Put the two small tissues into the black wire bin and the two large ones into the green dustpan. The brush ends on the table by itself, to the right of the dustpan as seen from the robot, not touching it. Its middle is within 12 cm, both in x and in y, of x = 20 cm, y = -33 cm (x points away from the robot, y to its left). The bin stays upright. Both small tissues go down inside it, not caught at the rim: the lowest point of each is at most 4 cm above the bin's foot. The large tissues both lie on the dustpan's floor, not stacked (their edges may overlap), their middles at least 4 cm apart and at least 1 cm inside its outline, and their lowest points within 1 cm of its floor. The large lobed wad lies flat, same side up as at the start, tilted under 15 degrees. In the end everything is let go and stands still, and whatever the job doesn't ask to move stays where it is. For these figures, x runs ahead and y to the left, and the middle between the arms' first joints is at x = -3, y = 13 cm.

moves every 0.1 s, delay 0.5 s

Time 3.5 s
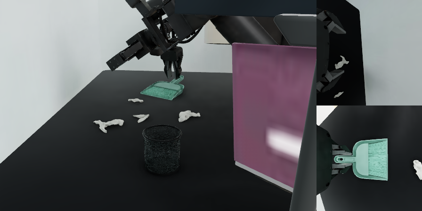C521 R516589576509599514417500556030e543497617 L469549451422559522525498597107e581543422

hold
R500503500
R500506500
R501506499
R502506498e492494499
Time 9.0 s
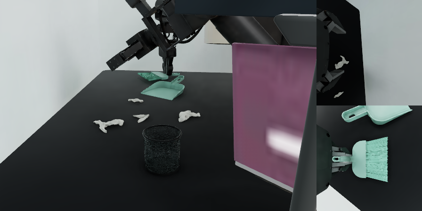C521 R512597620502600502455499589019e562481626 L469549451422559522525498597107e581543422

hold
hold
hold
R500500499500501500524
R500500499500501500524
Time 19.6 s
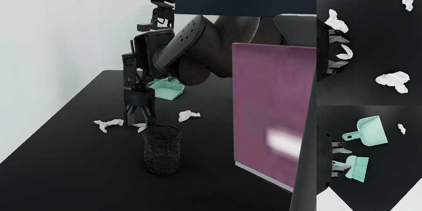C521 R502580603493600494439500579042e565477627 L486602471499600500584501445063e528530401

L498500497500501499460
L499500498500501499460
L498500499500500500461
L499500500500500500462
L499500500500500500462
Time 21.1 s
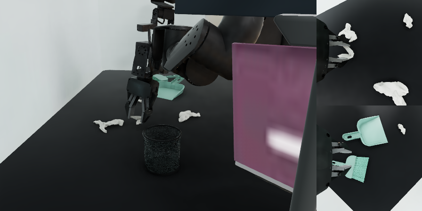C521 R502580603493600494439500579042e565477627 L483593472471596496589525461039e532532402

hold
hold
L501500501e501501501
L502497504503498499490e505503502
L502492509506496499490e510506503
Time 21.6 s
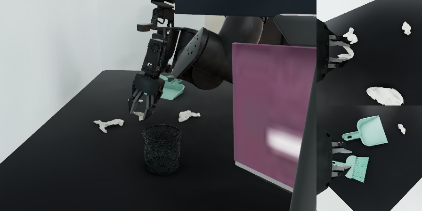C521 R502580603493600494439500579042e565477627 L485593474468595496589528463039e534535405

L502488511509494498490e515508505
L503485511512492498490e521509505
L502483507513489498490e527510506
L501481502513487498490e531510507
L500480494514485498490e535509507
L499481485513483498490e540507506
L499483474512482498490e543505507
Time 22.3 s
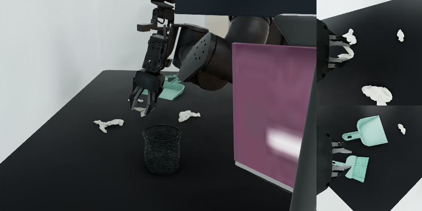C521 R502580603493600494439500579042e565477627 L486589478471595505592530474039e540538406

L501485463510480499490e546502506
L504487452507478499490e547498505
L508489444504478499490e547495505
L512490438502479499490e547491504
L518491435500480499490e546488503
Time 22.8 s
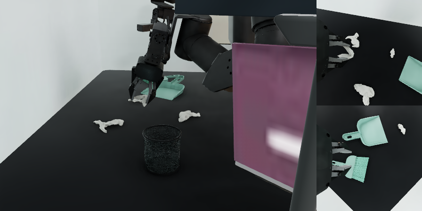C521 R502580603493600494439500579042e565477627 L486579474471594519596528506039e558541409

L522491434498481499490e543485502
L524491436495483499490e539484502
L525489441494485499490e535484502
L525489449494487499490e530484502
L522490459494490500490e525485502
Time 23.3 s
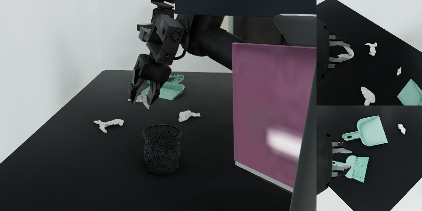C521 R502580603493600494439500579042e565477627 L490573443465593513585526546039e582538411

L517492470495493500490e518489501
L510495482497496499490e510493501
L504497492e503498500
L501499498
hold
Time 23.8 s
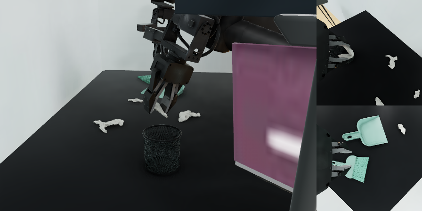C521 R502580603493600494439500579042e565477627 L500568418464593497573530561039e596532412

hold
hold
L498513499501500496490
L495526498502500493490
L494533498502501491490
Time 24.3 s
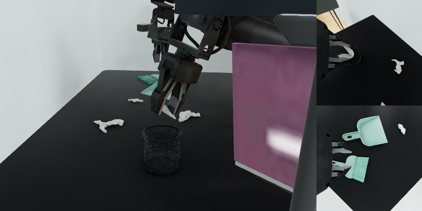C521 R502580603493600494439500579042e565477627 L502567414465594493572531563039e598530411

L496531499502501491490e478505484
L497521499501500494490e483502483
L498517500500501494490
L500517502501501494490
L500516501501500495490
L500511500501500497490
L500508501501500497490e492499491
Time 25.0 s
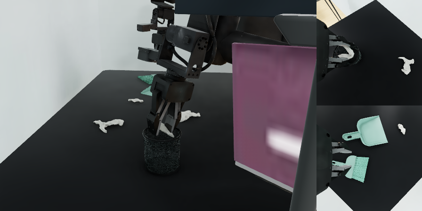C521 R502580603493600494439500579042e565477627 L501580413478597496575520563039e592533408

L499508500e491498489
L499508500500501498490
L500507501500500497490
L499506501
L499506500501500498490
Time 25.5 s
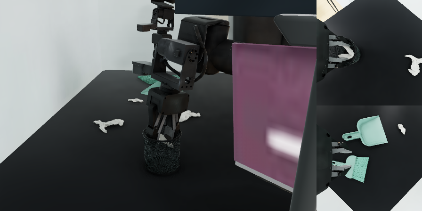C521 R502580603493600494439500579042e565477627 L501587413486599497576513563039e587534406

L500506500e493497491
L499504500e494497491
hold
hold
hold
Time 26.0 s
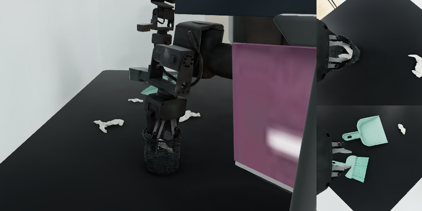C521 R502580603493600494439500579042e565477627 L501591414490599498577509564039e584534403

hold
L500500500500500499514
L500500500500500500512
L500500499500500500509
hold
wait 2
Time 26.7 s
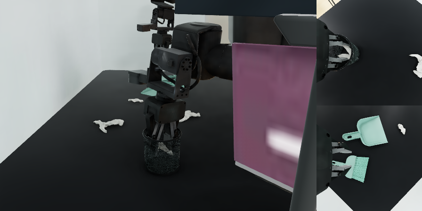C521 R502580603493600494439500579042e565477627 L501591414491600498577509563044e583533402

hold
hold
hold
hold
hold
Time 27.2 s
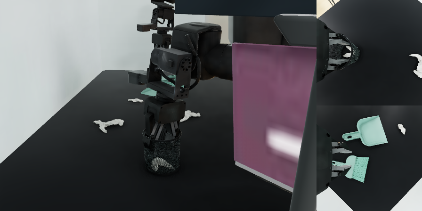C521 R502580603493600494439500579042e565477627 L501592414491600498577508563049e583533402

L500500500500500500482
L500499500500500500482
L499490500499500505488
L497480499497500510500
L499470500496502513500e524487498
L500464500496504515500e530482498
L500463503495508515500
L499465505494510514500
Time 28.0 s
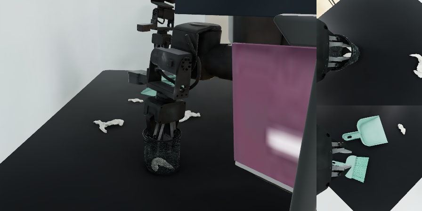C521 R502580603493600494439500579042e565477627 L500590413488599498577511563032e585532401

L498481518496511508500
L496496530497511502500
L493503538497511501500
L495503525499507501500e492510506
L496505526500506499500
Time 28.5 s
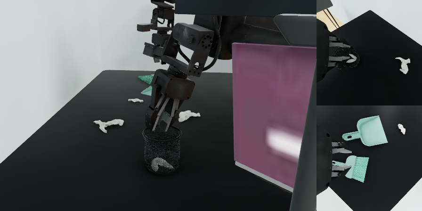C521 R502580603493600494439500579042e565477627 L498572415460591492577538551032e594527401

L494506531498508499500
L492507539498510499500
L495505527499507499500
L494504527499508500500
L493505532498511500500
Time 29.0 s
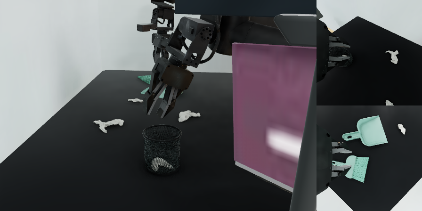C521 R502580603493600494439500579042e565477627 L496572428458591493583541537032e593529402

L492507538499512499500
L495504524499507499500
L494503524499509499500
L493504532498514499500
L493503528499512499500
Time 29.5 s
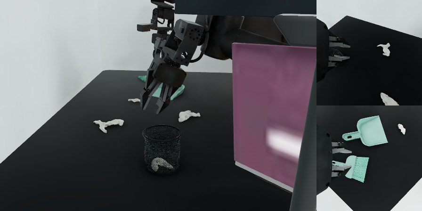C521 R502580603493600494439500579042e565477627 L494575442458591496588542522032e587534406

L493503528499513499500
L492504533498517498500
L495503522499512499500
L495501520499512500500
L495503527498517498500
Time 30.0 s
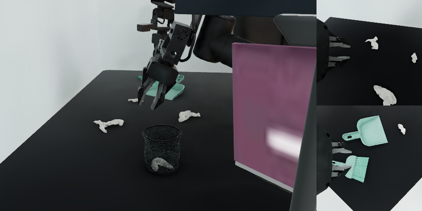C521 R502580603493600494439500579042e565477627 L491577456460592502592540504032e579539409

L492503530497519498500
L491502528497519499500
L493502528498519499500
L493502527497519498500
L493503527497520498500
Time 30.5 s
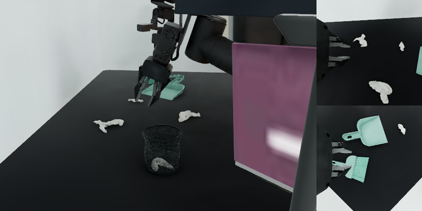C521 R502580603493600494439500579042e565477627 L489579469465593509590536478032e570541410

L491502528498519499500
L492502527497519499500
L493502528497519499500
L493503528497519500500
L493503528498520500500
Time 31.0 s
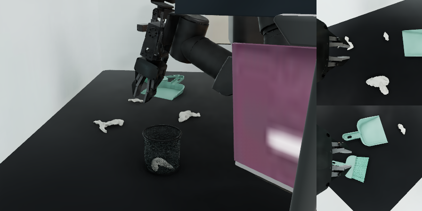C521 R502580603493600494439500579042e565477627 L486581485473595516576531443032e554542412

L494504528498520499500
L493504528497519499500
L493504529497519500500
L493504529497519500500e462489517
L494504529497519500500e461486518
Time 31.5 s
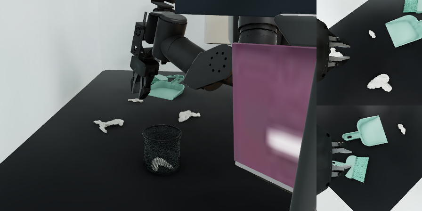C521 R502580603493600494439500579042e565477627 L484583497481596519554527420032e540542417

L493504528496520500500
L494505529497520500500
L493505529497519500500
L494506528497518500500
L495506525497517501500e471478527
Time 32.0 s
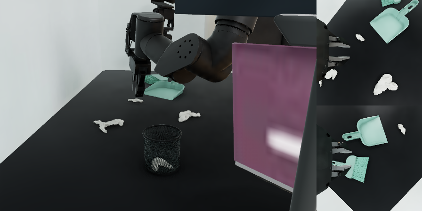C521 R502580603493600494439500579042e565477627 L481586513490598519520520404032e523537427

L496505517497512501500e477481518
L496506511498508501500
L498509510499507500500
L499509508499506500500
L499507506499504501500
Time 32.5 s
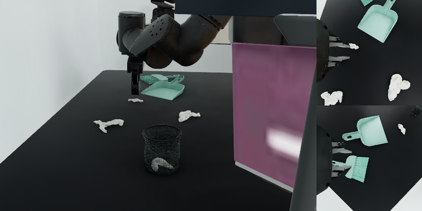C521 R502580603493600494439500579042e565477627 L479589525496598517491517402032e511531439

L500506505499504501500
L500505505499504500500e492490507
L499504505499503500500e491489506
L498504504499503501500
L500505505500503501500
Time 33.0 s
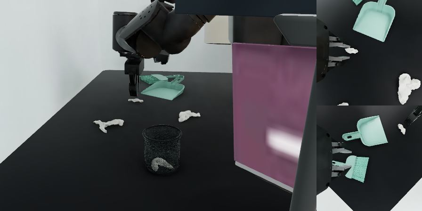C521 R502580603493600494439500579042e565477627 L478593530497599515480514403032e505525446

L500503503
hold
hold
hold
hold
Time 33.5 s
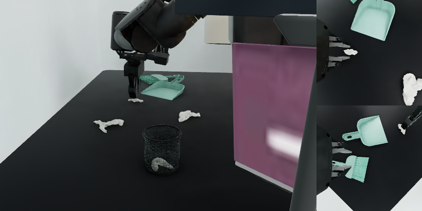C521 R502580603493600494439500579042e565477627 L478595532498599514474513404032e503522450

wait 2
L501503500500500500506
L501505500500500500506
L502506500
L502507500
L502507500
L501507499
L501505500e496495501
